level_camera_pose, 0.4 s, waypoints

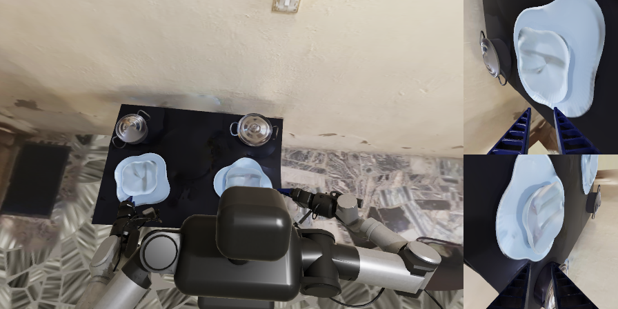R 205 1106 196, -77 56 30, -52 -83 20, 26. L -429 1094 157, -12 68 73, 10 74 -67, 29. Camera 1234, -1 95 31, 100 1 0
R551777299423556530448417520026 L393774289488568573510574433029

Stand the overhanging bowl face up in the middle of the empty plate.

done
